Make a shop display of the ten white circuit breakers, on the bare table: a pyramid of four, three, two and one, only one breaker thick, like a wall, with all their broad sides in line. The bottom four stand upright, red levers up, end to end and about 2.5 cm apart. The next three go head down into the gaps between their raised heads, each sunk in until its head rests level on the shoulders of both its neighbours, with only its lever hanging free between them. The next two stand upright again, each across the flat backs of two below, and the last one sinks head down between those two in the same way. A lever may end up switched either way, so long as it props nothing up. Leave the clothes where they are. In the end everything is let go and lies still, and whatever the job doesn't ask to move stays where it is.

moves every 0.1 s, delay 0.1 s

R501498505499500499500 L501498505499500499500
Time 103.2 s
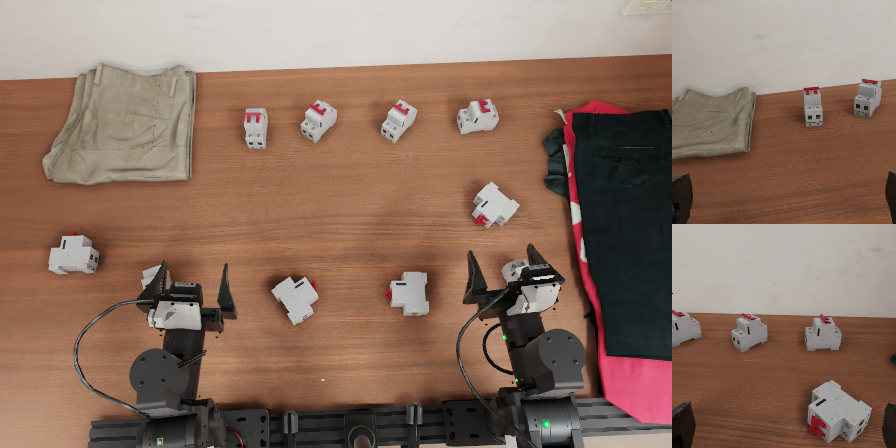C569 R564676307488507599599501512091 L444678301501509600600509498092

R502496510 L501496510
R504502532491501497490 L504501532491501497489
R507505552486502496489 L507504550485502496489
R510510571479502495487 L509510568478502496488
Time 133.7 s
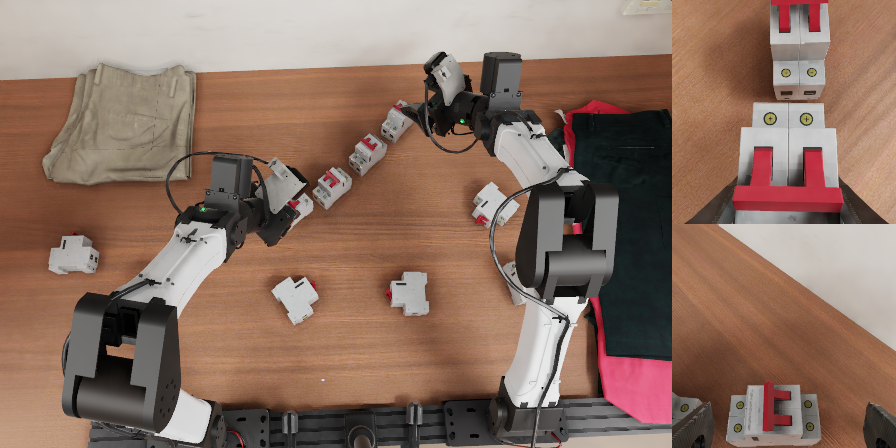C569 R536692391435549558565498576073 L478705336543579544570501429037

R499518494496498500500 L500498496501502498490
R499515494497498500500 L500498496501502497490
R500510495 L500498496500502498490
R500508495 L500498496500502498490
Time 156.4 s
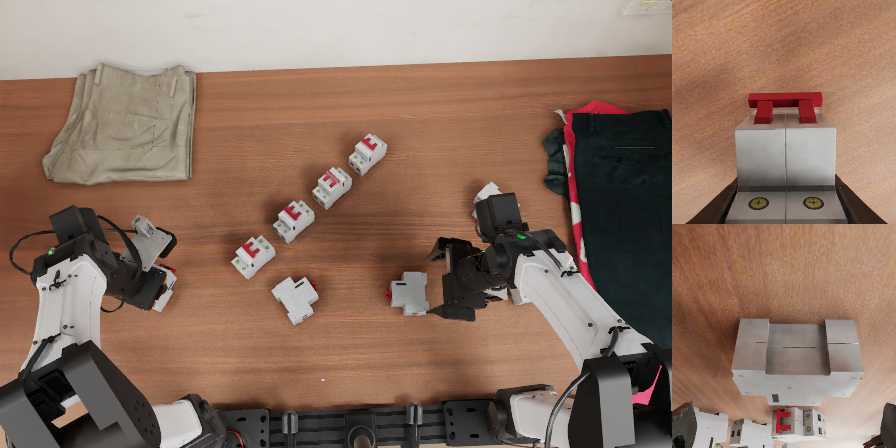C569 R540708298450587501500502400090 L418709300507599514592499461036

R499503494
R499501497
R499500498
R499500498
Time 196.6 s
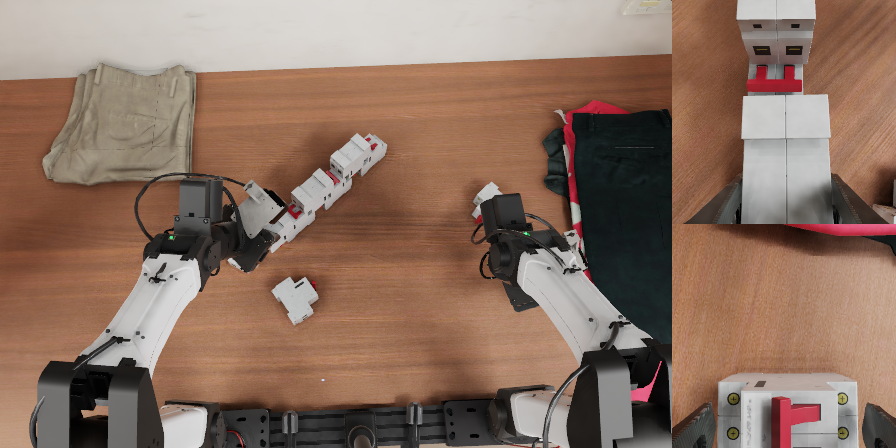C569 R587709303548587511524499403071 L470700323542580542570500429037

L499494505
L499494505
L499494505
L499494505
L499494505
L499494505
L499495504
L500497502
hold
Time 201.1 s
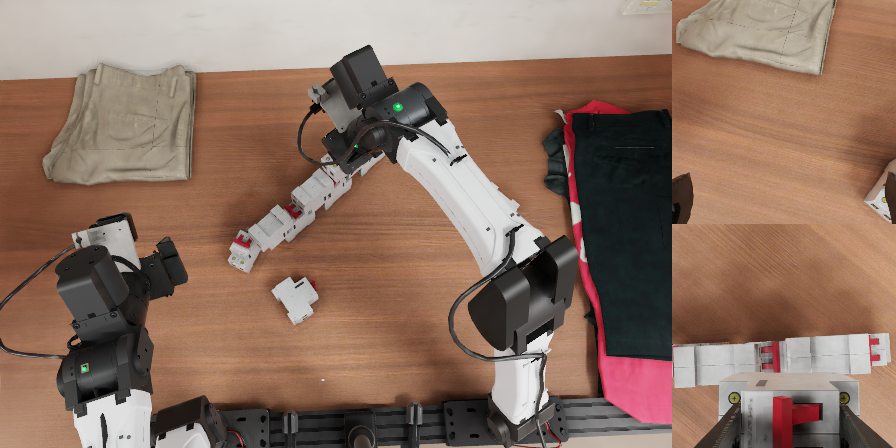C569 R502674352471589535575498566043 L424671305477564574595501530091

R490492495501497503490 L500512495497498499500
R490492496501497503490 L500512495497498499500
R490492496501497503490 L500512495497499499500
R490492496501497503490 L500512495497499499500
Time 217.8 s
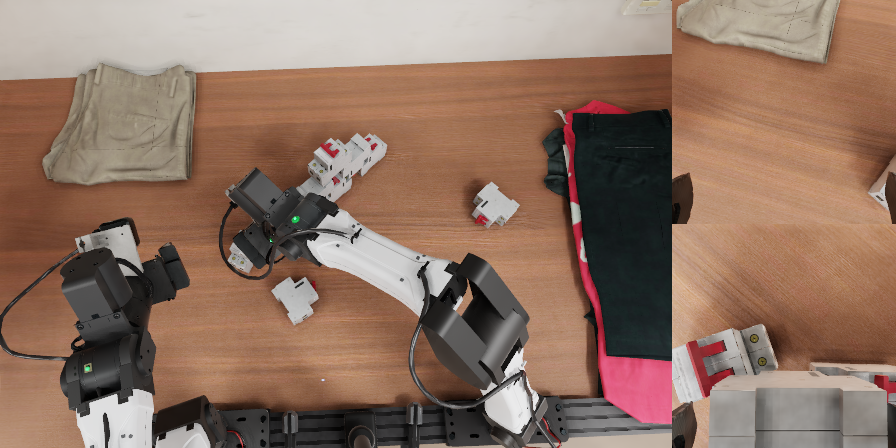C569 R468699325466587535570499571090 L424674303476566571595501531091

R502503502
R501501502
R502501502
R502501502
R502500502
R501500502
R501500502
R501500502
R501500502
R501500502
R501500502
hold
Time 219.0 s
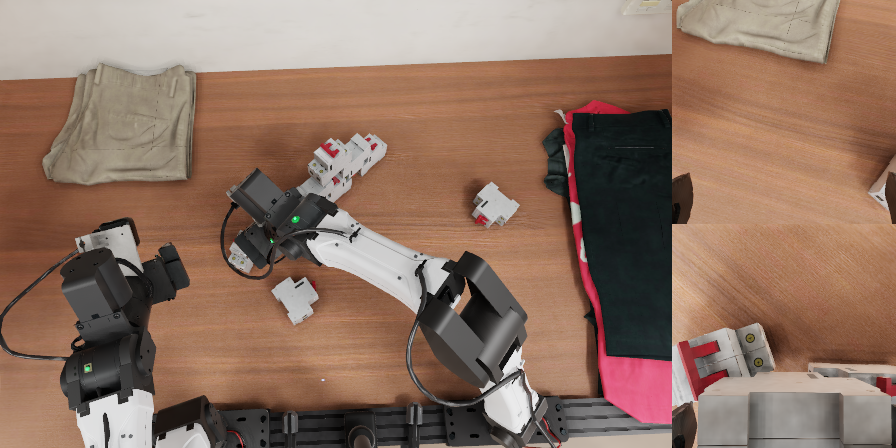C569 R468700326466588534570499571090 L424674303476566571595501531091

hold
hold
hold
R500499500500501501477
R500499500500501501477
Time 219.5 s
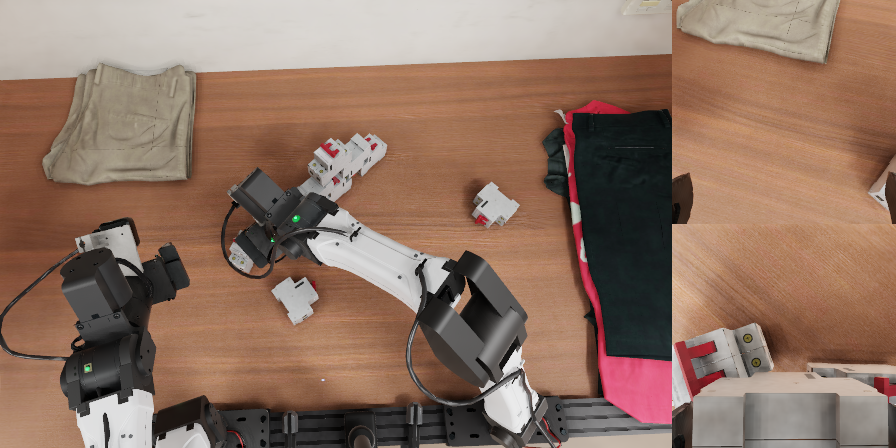C569 R469701326466588534570499571084 L424674303476566571595501531091

R500499500500501501488
R500499500500501500491
R500499500500501500491
R500499500500501500491
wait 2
R499491500502500502490
R499483501503500503490
R499471500504500506490
R499458501506500508490
R500440500509501511490 L505500505498499495500
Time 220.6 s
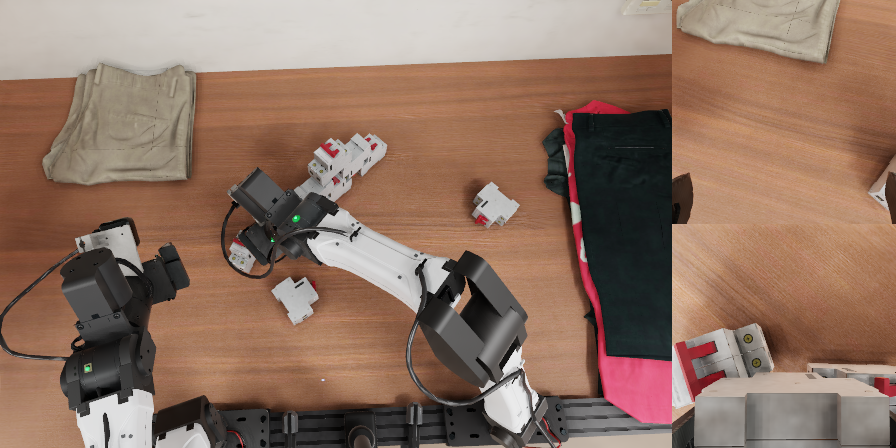C569 R469700326466588534570499571076 L424674303476566571595501531091

R500422501511501514490 L510500510495499491500
R508423498510501513490 L524505518488493479490
R516434495508502511490 L535506527483486470490
R534460491504505505490 L541507532479476467487
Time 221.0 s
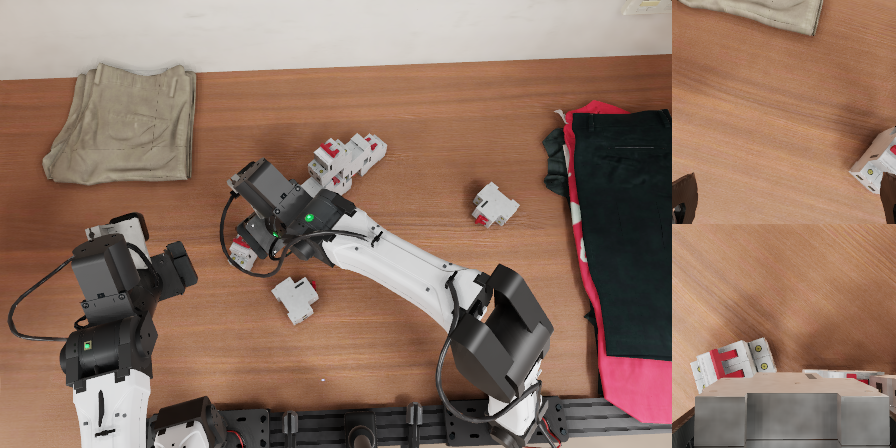C569 R469686326459582540571501571076 L429679305485578561594493533084

R548481488500507500490 L542509533476468468492
R557494487497508497490 L542509534475460475493
R558495488497509497490 L543510535473456480500
R558493488497510498490 L540515532475457488500
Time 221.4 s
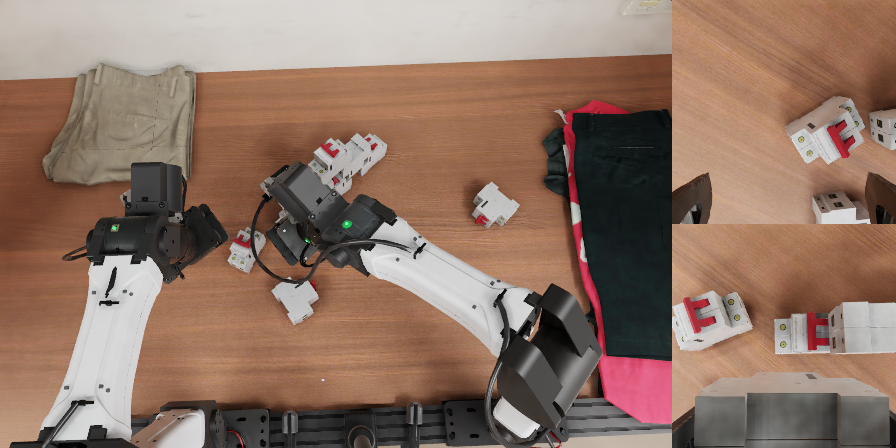C569 R485685321465585539575500566076 L444686312499597525578485561072

R557492488498510498490 L535519531478459494500
R543490491500508499490 L523524519486470497500
R530489494501506500490 L513528510493480499500
R514487497502504502490 L506519503497489499500
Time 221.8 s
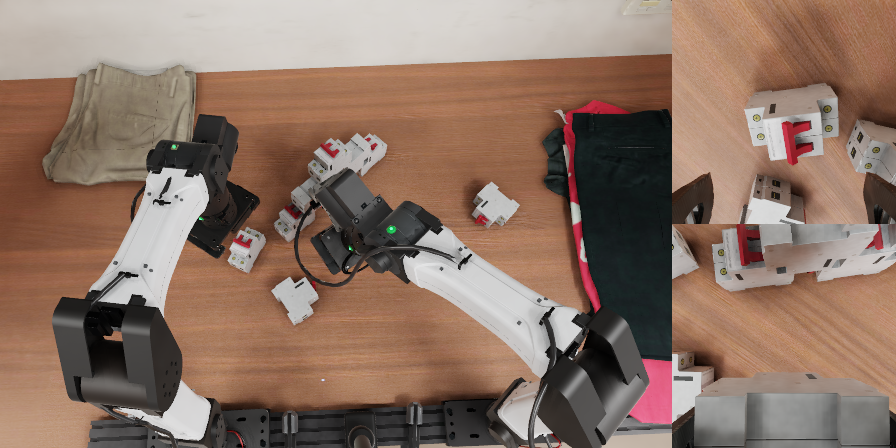C569 R502688318474590536581500559076 L454694319499600500552501586071

R508487499503503502490 L504516500498494499500
R504485500504502503490 L503513499498497499500
R504485500504502503490 L503510500
R504485500504502503490 L503507500
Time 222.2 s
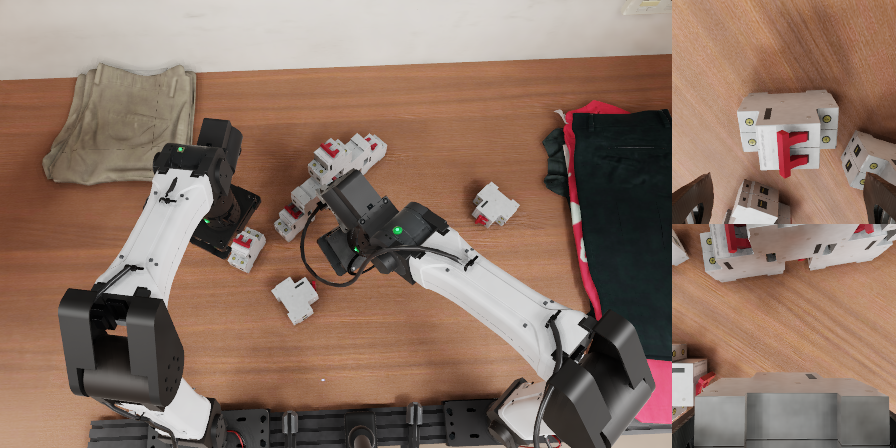C569 R504688317475590535582500558076 L454697319500600500546501589071

R503485501504501503490 L503507501
R503485501504501503490 L503507501
R503485501504501503490 L503507501
R503485500504501503490 L503507501
R502485500504501503490 L503507501
R502485500504501503490 L503505500
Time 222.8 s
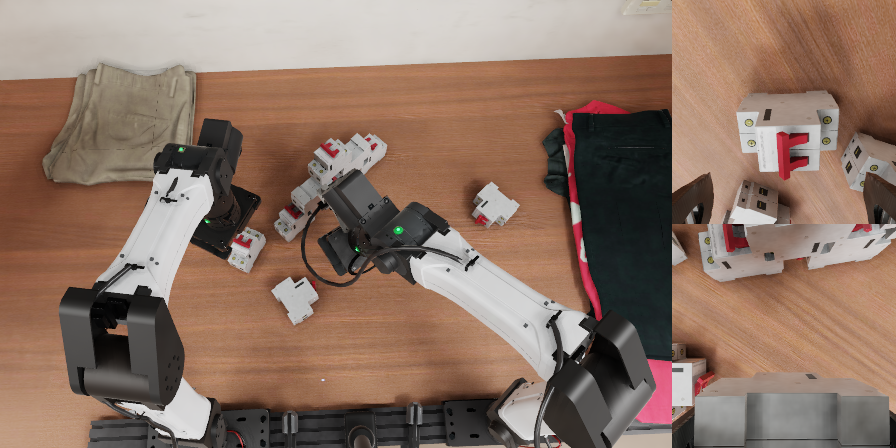C569 R505688317476590535582500558076 L454697319500600499545501589071

R502485500504501503490 L502503500
R502485500504501503490
R502485500504501503490
R502486501504501503490
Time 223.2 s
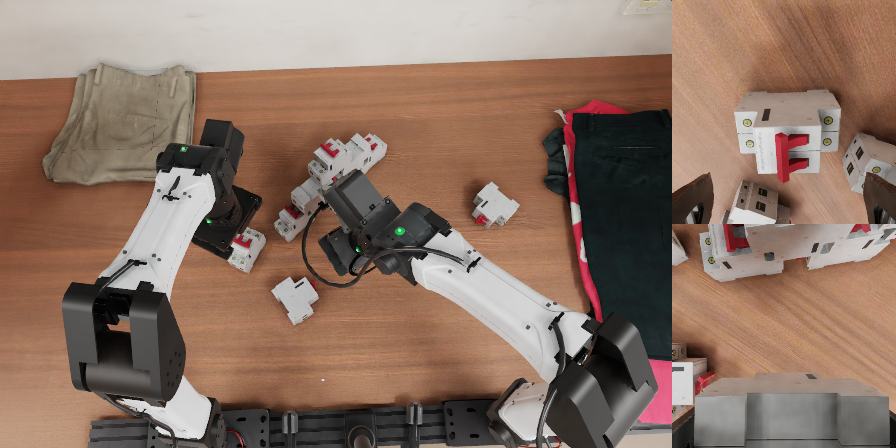C569 R505687317475590536582500558076 L455698319500600498545502589071

R501492501
R501498501
hold
hold
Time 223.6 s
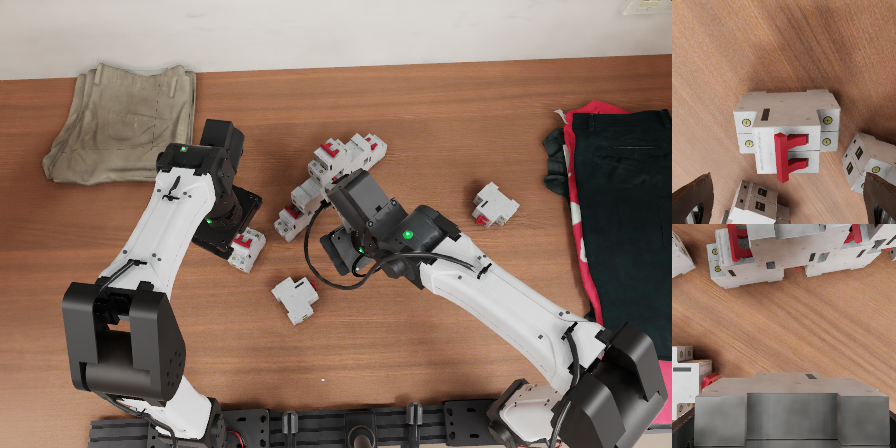C569 R505685317473589538582500557076 L455698319500600498545502589071

R500499502
R500499502
R500499502
hold
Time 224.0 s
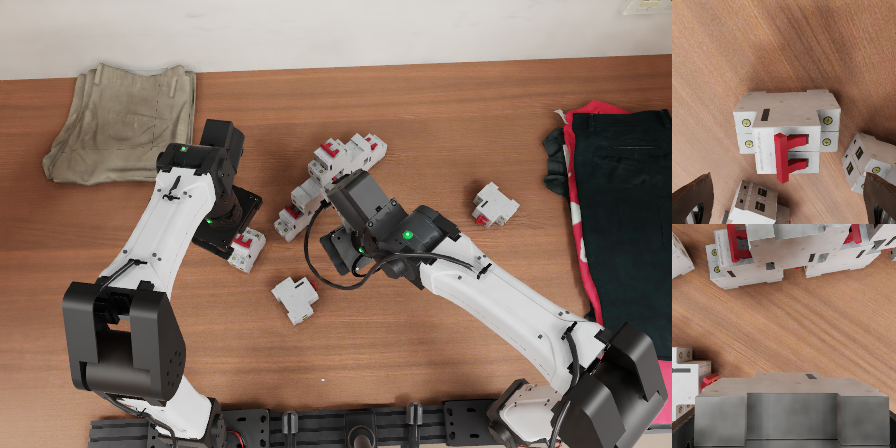C569 R505685317473588538582500557076 L455698319500600498545502589071

hold
hold
L501504499
L502508498499499500500
L503514497
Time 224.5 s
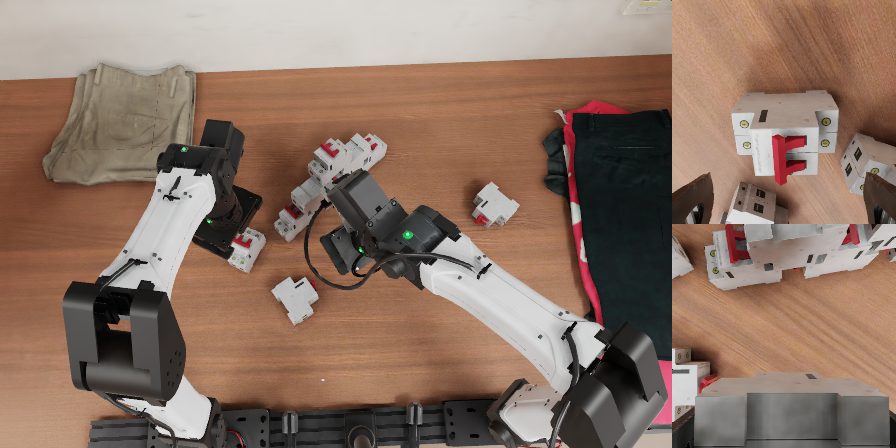C569 R505685317473588538582500557076 L455699319500600498545501589071

L503517497499498500500
L502514496
L501512496
L501510498
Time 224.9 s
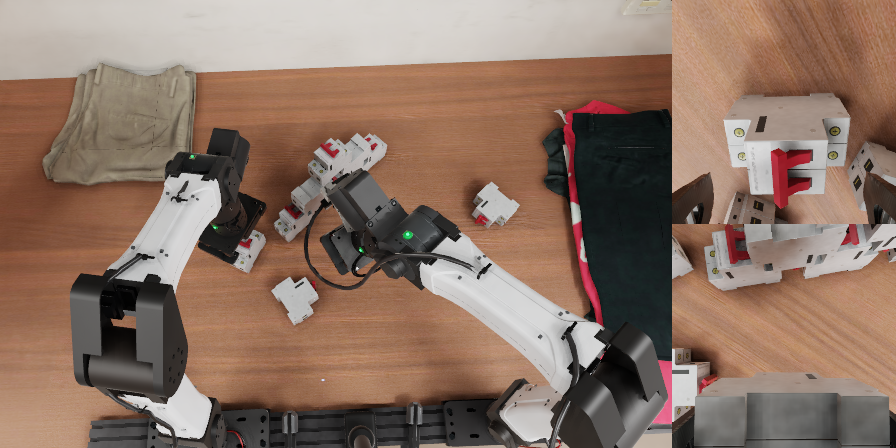C569 R505685317473588539582500557076 L456704319501600498544502590071

L501510499
L500510498
L500507499
L500507498
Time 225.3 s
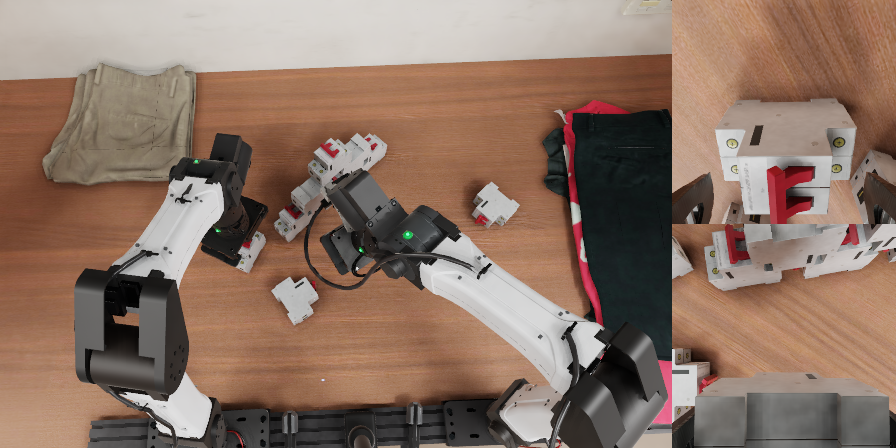C569 R505685317473588539582500557076 L456707319501600498544502590071

L500507499
L500508498
L500505498
L500502499
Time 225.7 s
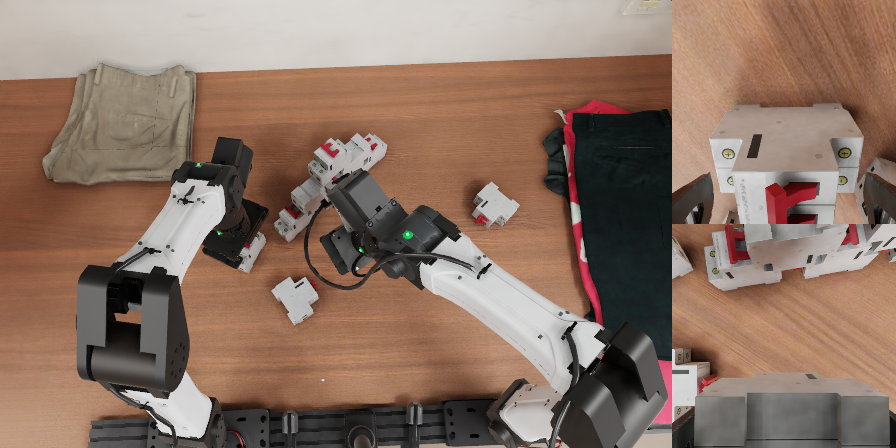C569 R505685317473588539582500557076 L456710318501600498544502590071

hold
hold
L500500500500499501462
L500500500500499501462
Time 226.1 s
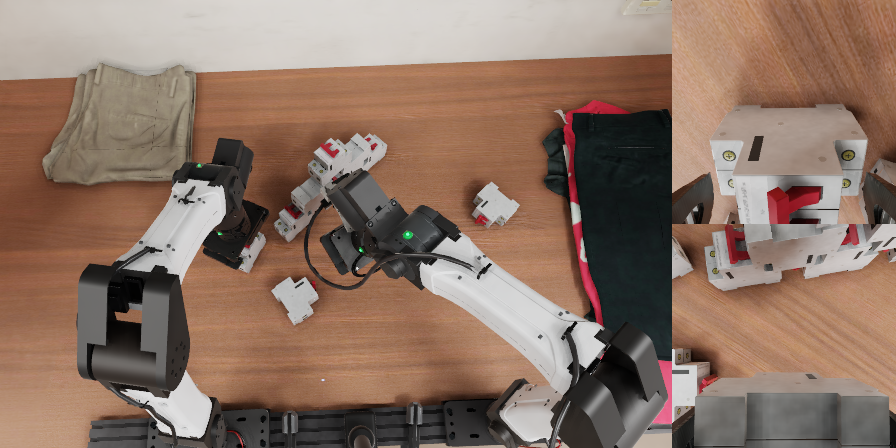C569 R505685317473588539582500557076 L456710318501600497544502590061

L499500500500500501483
L499500500500500501490
L499500500500500501490
L499500500500500501490
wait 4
L499486502502500500490
L500472505504500500490
L500456506505500500490
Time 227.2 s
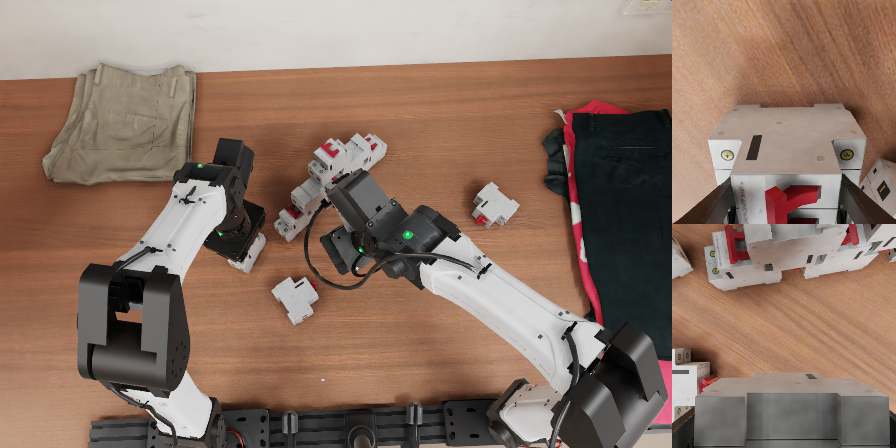C569 R505685317473588539582500557076 L456710317500600496543503590043

L501441511507501499490
L503446515510506499490
L505456514511510498490
L506469508509515498490
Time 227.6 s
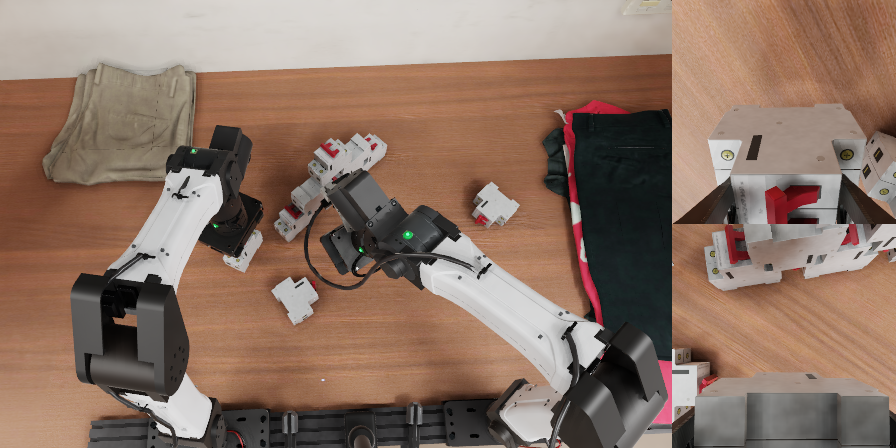C569 R505685317473588539582500557076 L457701317500600494545506589043

L507474504508519499490
L508473504508521498490
L508472503508522498490
L506481502507520498490
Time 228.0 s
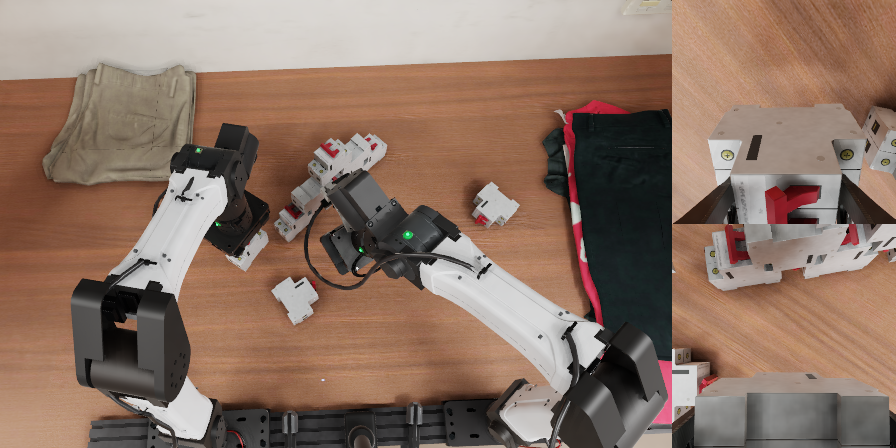C569 R505685317473588539582500557076 L459699316500600494558505581043

L505489502507519498490
L503501501505514499490
L502512499503510499490
L500509499502507499490
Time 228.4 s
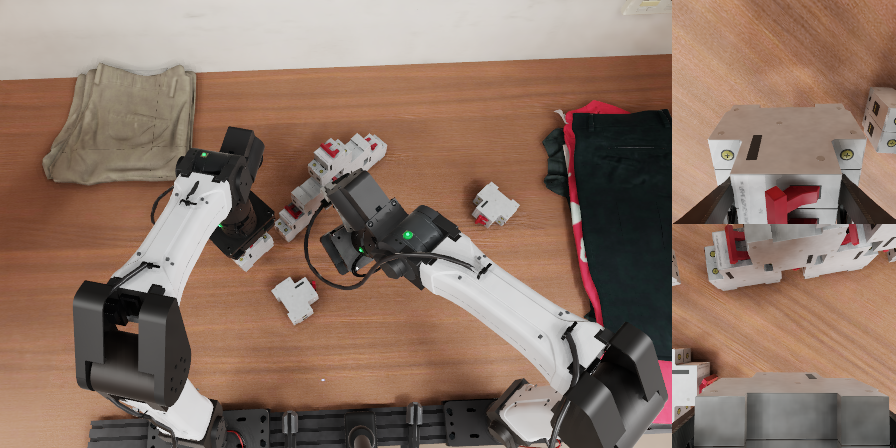C569 R505685317473588539582500557076 L460700316500600495569503572043

L499504500502505500490
L499499501502504500490
L499497502502503500490
L499496502502503500490
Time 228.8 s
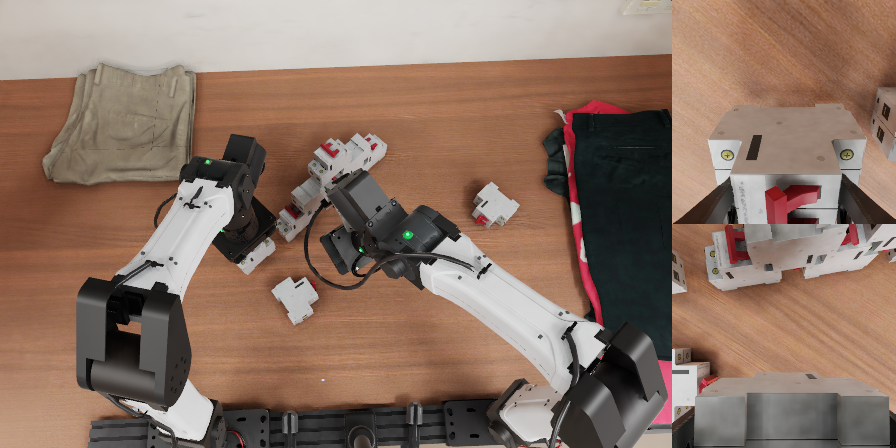C569 R505685317473588539582500557076 L461703315500600496571503570043

L499496502502503500490
L499496502502502500490
L499496502502502500490
L499496502502502500490
L499496502502502500490
L499500502502503499490
L499505502503504499490
L499507501502503499490
L499506500
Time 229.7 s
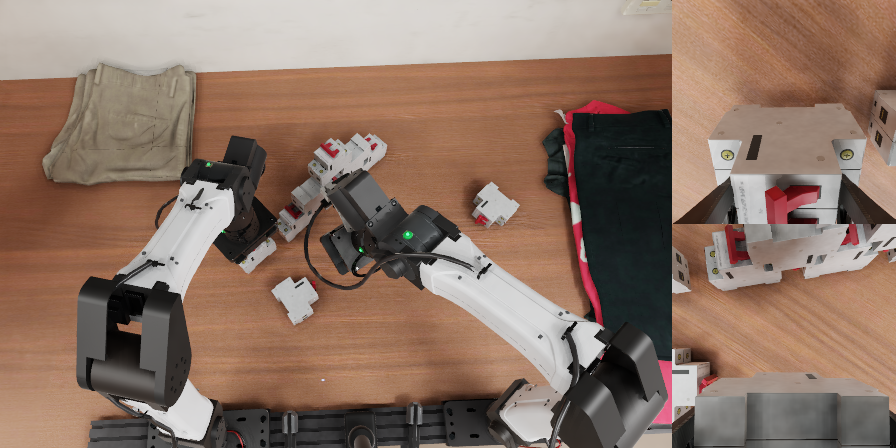C569 R505685317473588539582500557076 L461705316500600497573502569043

L499505500
L499505501
L498507499
L498507499498500500490
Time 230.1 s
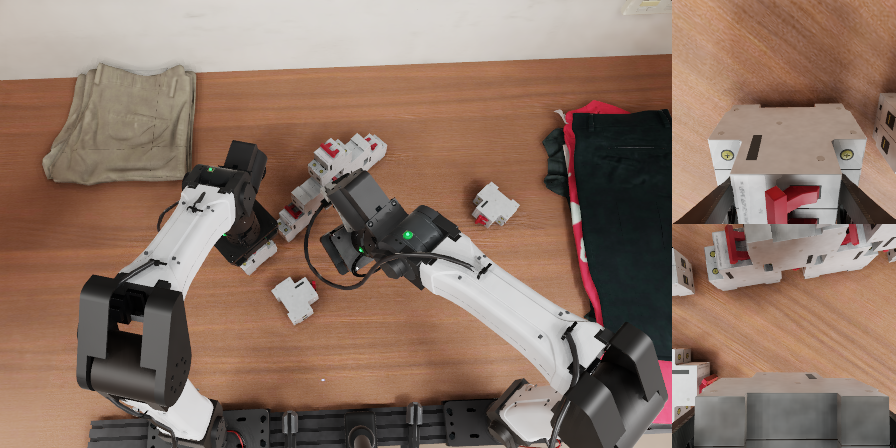C569 R505685317473588539582500557076 L461707316500600498573501568043

L498506498
L499503499
L499500500500499500490
hold
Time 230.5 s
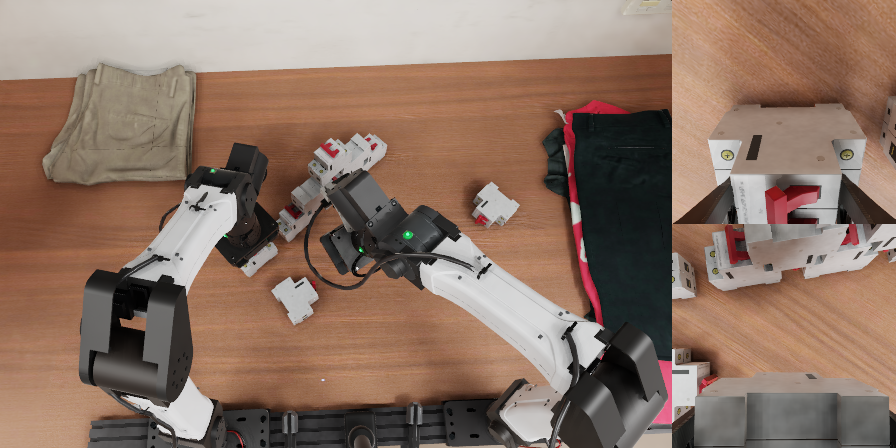C569 R505685317473588539582500557076 L461709316500600497573502568043

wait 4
L499500500499499500538
L500502500499499499538
L500502500499499499521
hold
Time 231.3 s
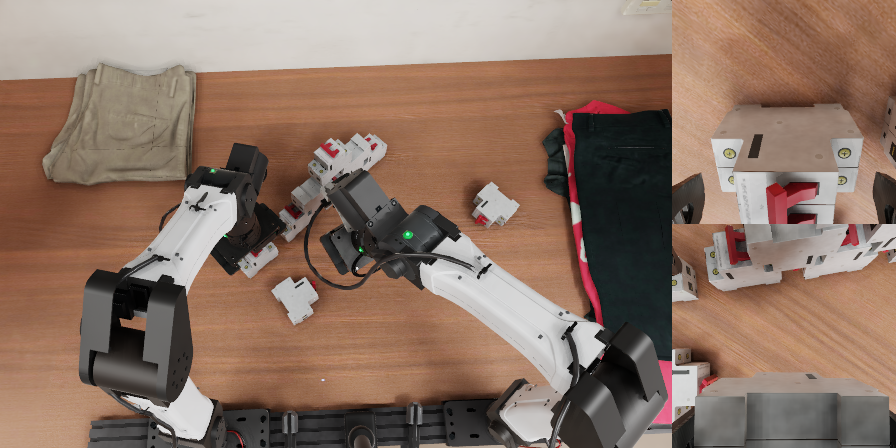C569 R505685317473588539582500557076 L461709316500600497573502568080

L500494500501499500500
L499486500503499500500
L497469500509499500500
L496452502515499500500
R489499502500498500490 L491444502520500499500
R479498504500496500490 L487448501521501499500
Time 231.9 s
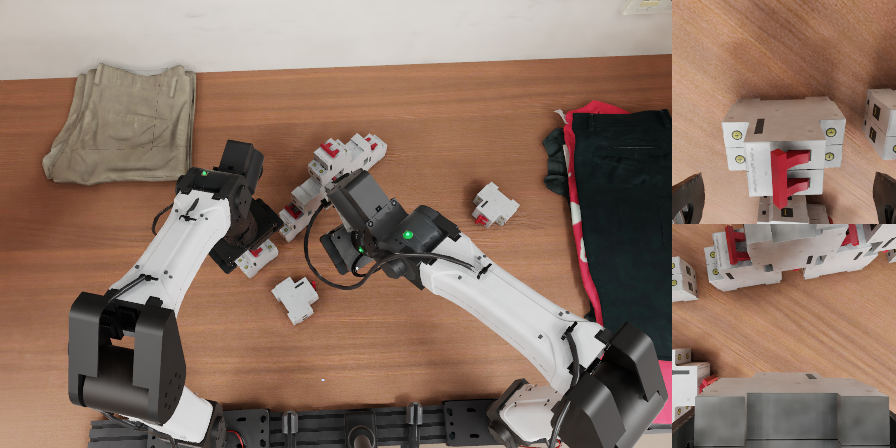C569 R505684317473588539582500557076 L460701316501600506573495568080

R462497506500494499490 L467462489521504501500
R451501504499492498490 L449472481523507505500
R445501503498491498490 L435475473524509511500
R446500504499492499490 L432474471524511517500
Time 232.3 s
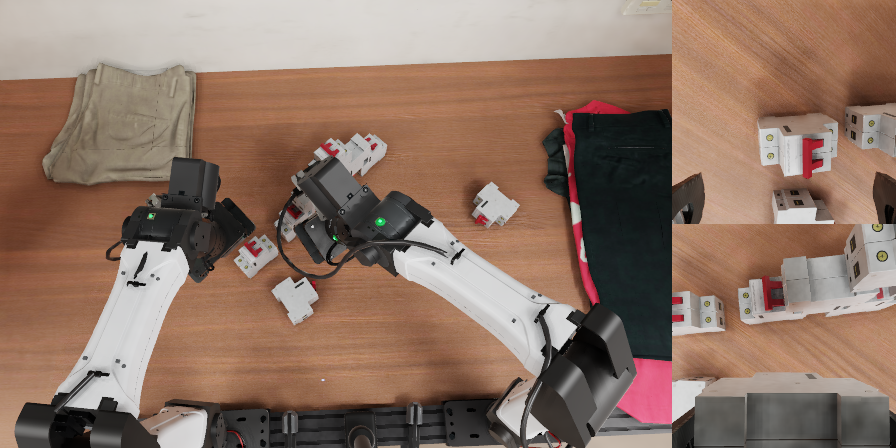C569 R492680321469587539579500562076 L449689312501595531573478565080

R448503505499493499490 L430474470522511524506
R449507505499493499490 L430475470519509529506
R465524502497496497490 L432476471515507534507
R481538499496497495490 L434477471511505537505
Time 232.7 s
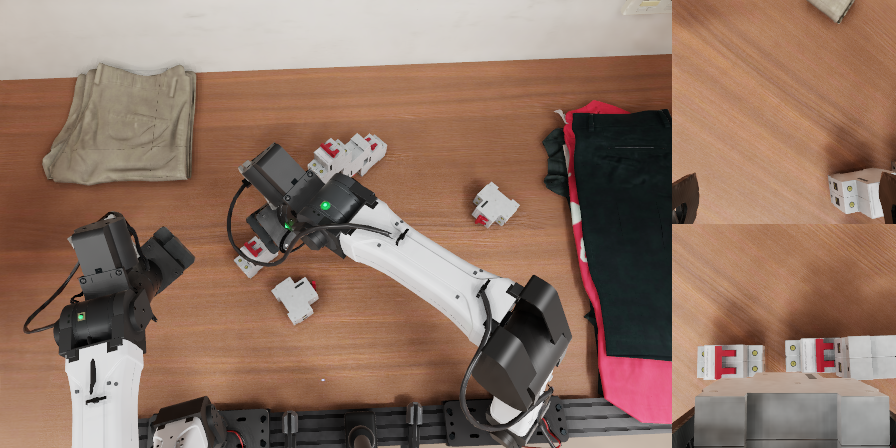C569 R475678325465586538574500567076 L424680303481581556578478559087

R493537497496499495490 L452483477505505530500
R496529497497499496490 L469490483499505523500
R499522494497499497490 L487496493497506513500
R500521493497499496490 L496498497498505508500
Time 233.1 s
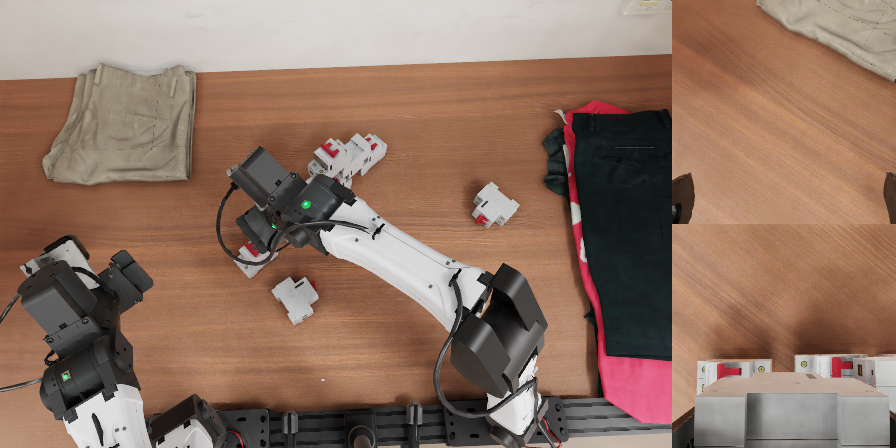C569 R471684326465586537573500568076 L408674296459568562581496558090

R502522492496499496490 L499498499499504504500
R502522492496499495490 L500498499500503503500
R502522492496499495490 L500498500501502502500
R502522492496499495490 L500498499
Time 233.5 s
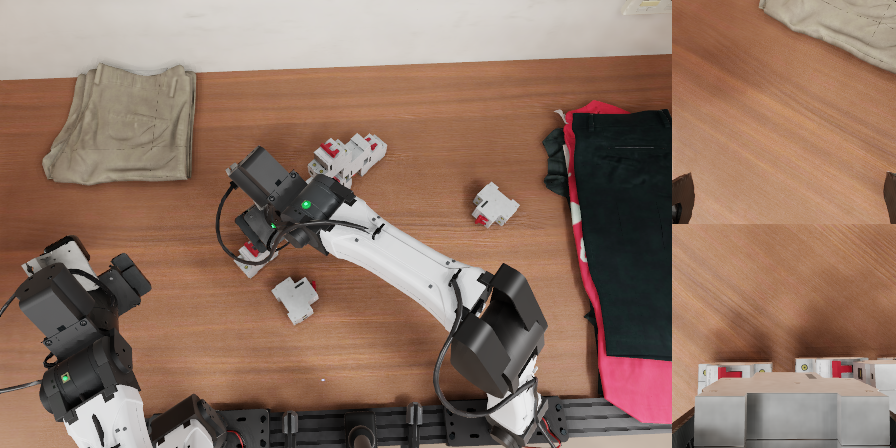C569 R471683326465586537573500568076 L408674296459567561583500556090

R502521492496499495490 L500498499
R502521492496499496490 L500497499
R502519492497499496490 L500497500
R502516492497499496490 L500498500
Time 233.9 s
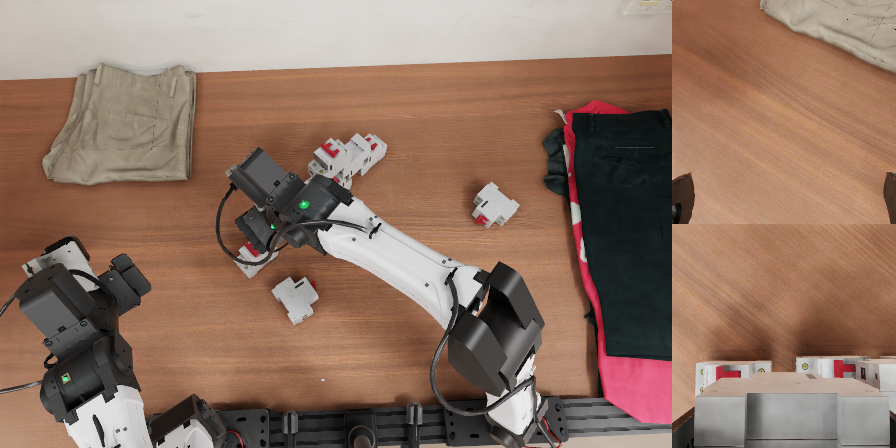C569 R471685326466587537573500568076 L407674295458567561583500556090

R502515492497499497490 L500497500
R502515493497499497490 L500497500
R502515493497499497490 L500498500
R503515493497499497490 L500497500
R502515493497499497490 L501498500
R502515493497499497490 L501498500
R502515493497499497490 L500498500
R502515493497499497490 L501498500
R502515493497499497490 L501498500
R502513494497499497490 L501498500
R501509495 L501498500
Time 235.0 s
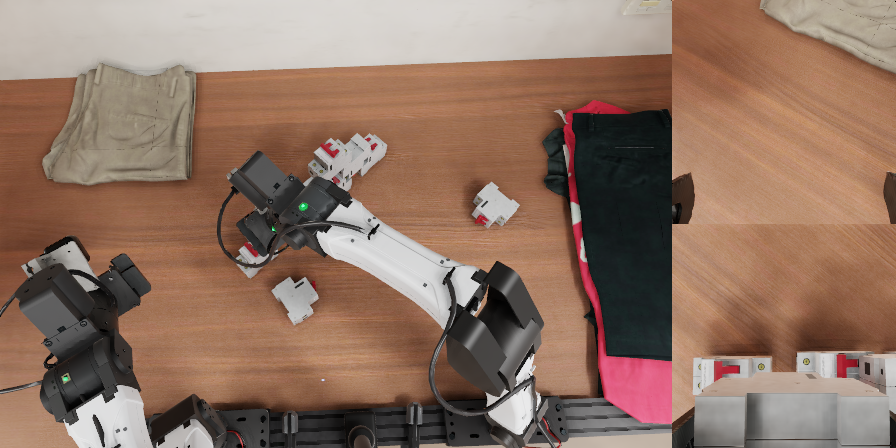C569 R471687325467588535573500568076 L407674295458567561583500556090

R501505497 L501497500
R501502497 L500498500
R501502497
R501502497
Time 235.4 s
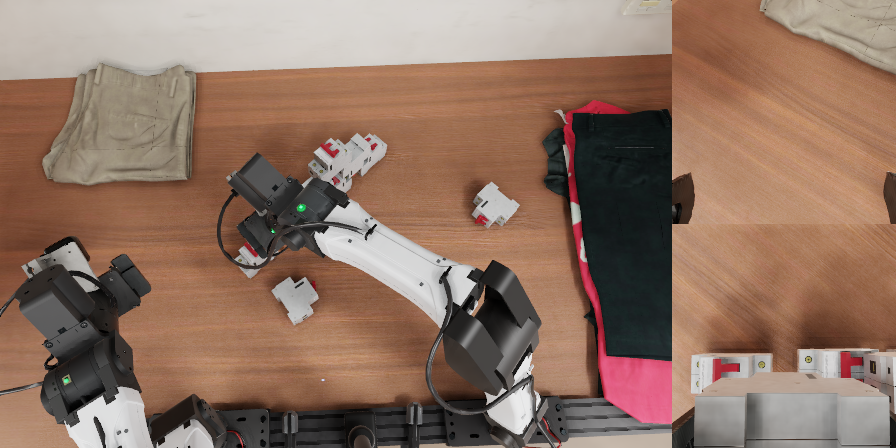C569 R471688325468588535573500568076 L407674295458566562583501556090

R501502497
R501502497
R500507498
R498511500
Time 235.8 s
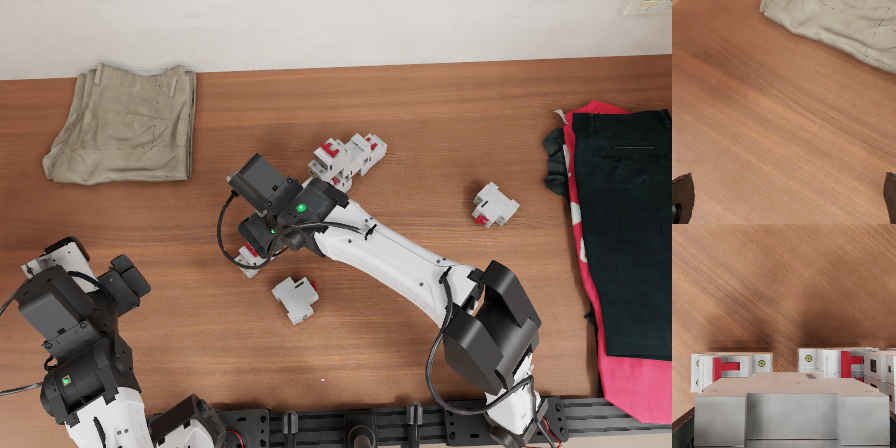C569 R471688325468588535573500569076 L407674295458566562583501555090

R496517503501500499490
R495520505
R497517504
R499514505
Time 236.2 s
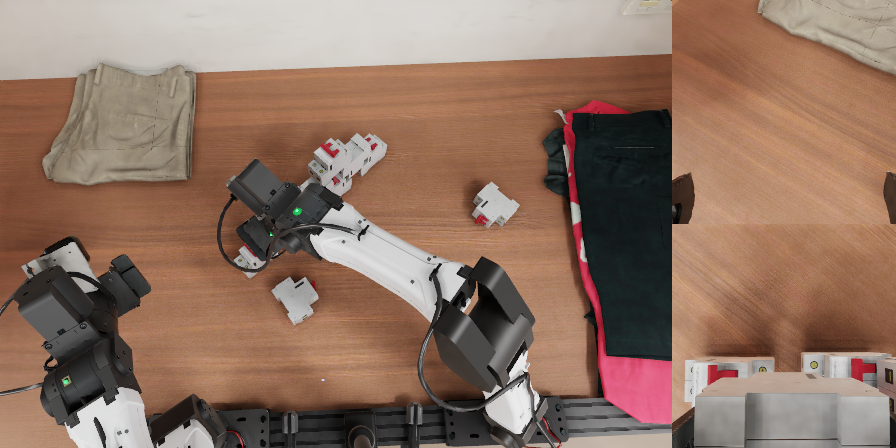C569 R470693325468588534573499569076 L407674295458566563584500555090

R498511506
R498510506503500499490
R500511505
R501508505
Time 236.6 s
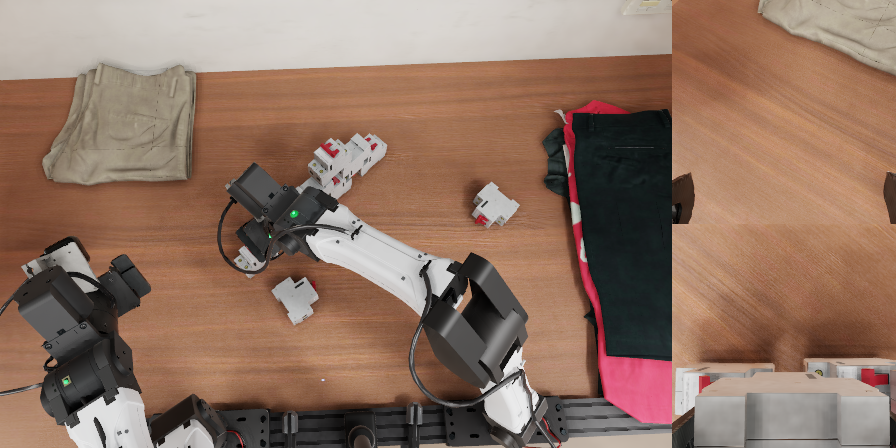C569 R469697326468588535573499569076 L407674295458566563584500555090

R501507504
R500506504
R501506503501500498490
R502507503
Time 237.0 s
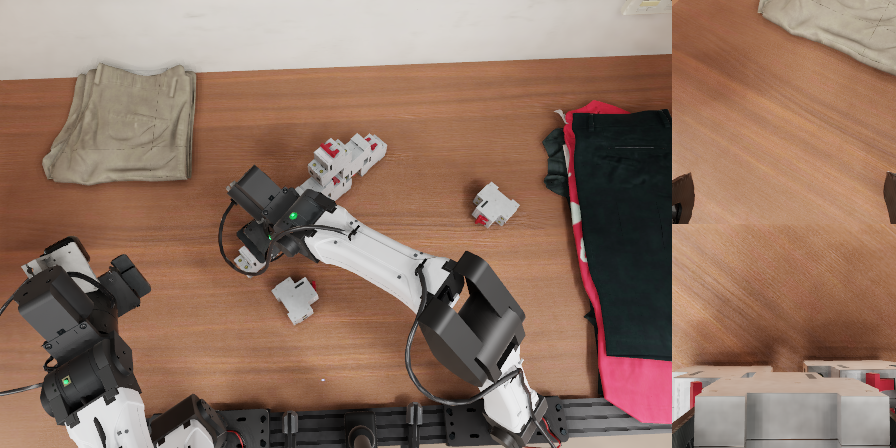C569 R469699326469588535573499569076 L407674295458566563584500555090

R501504503
R501500504
R501500504
R501500504
R501500504
R501500504
R501500504
R500500504
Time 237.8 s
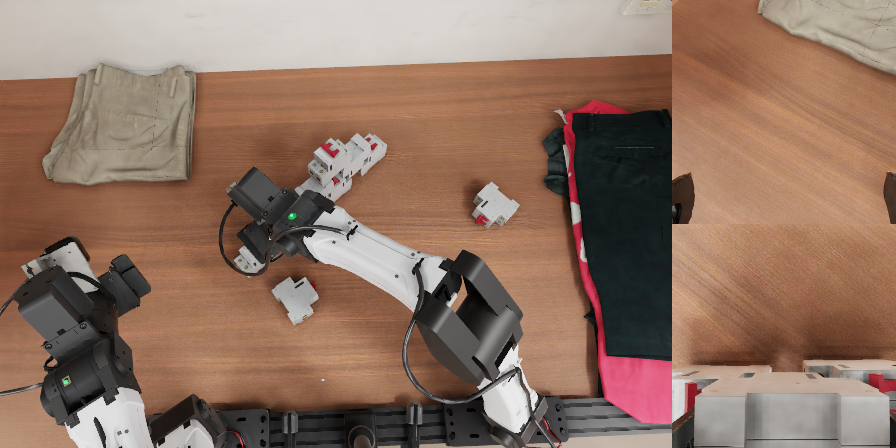C569 R469700326469589535573498569076 L407674295458566563584500555090

R500500503
R500500503
R501500503
R501500503
R500500503
R500500503
R500500503
R501500503
R501500503
R501500503
R500500503
R500500502
R500500502
R501500502
R501500502
R500500502
hold
R500500502
R500500502
R500494502501500501490
R500489502502500502490
R499483502502500503490
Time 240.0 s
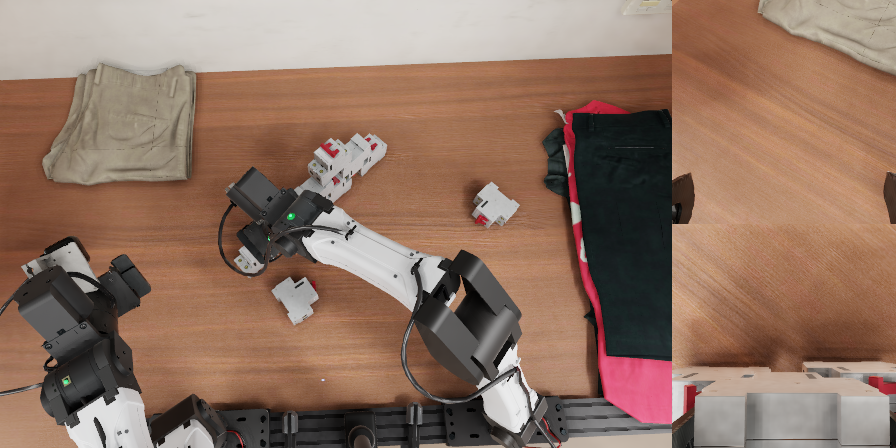C569 R469700327470589535572497569076 L407674295458566563584500555090

R498478501503500504490
R498478501503500505490
R498478501503500505490
R498479501503500504490
R498479501502500505490
R498479501502500505490
R498479500502500505490
R498479500502500505490
R498479500502500505490
R498479500502500505490
R498479500502500505490
R498479500502500505490
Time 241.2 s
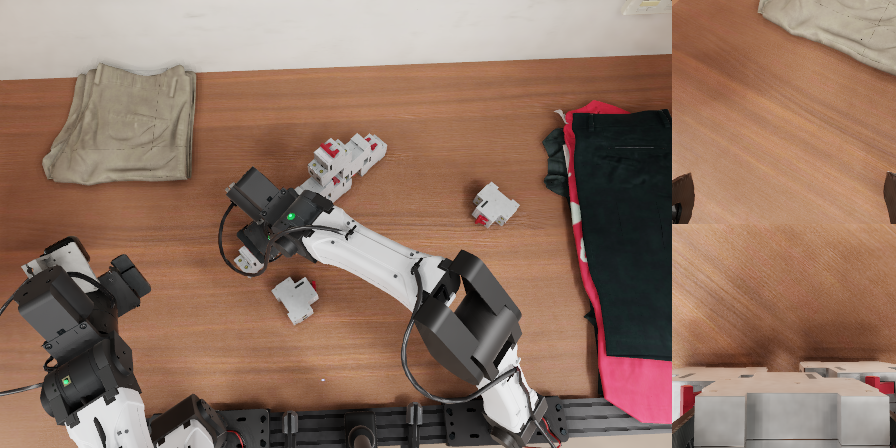C569 R469700327470588536572497569076 L407674295458566563584500555090

R498482500502500504490
R498488500501499503490
R499497499
hold
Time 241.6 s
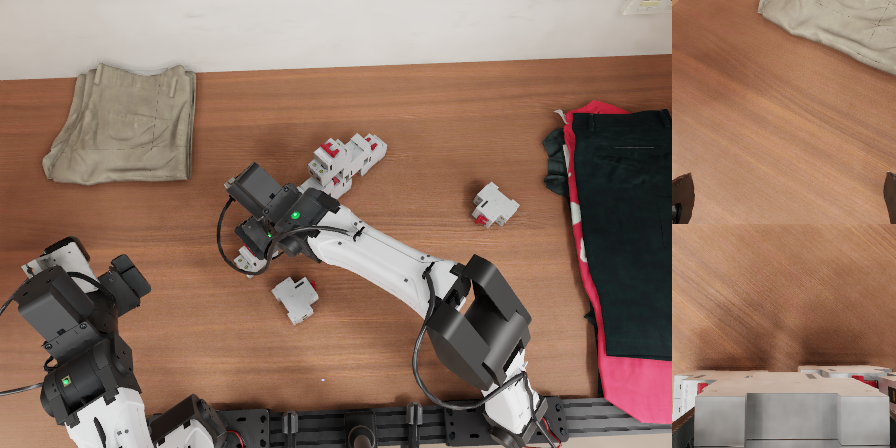C569 R469695327467586538573497569076 L407674295458566563584500555090

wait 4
R500508500498499499490
R502516501497499498490
R504521501497499497490
R505526502497499496490
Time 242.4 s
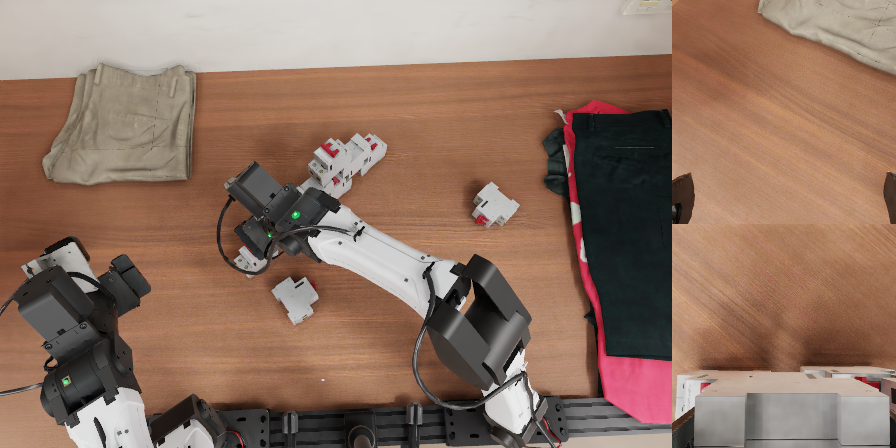C569 R468695327466586537572498569076 L407674295458566563584500555090

R505528500496499495490
R505530498496499494490
R505532498495500494490
R504525497496500495490
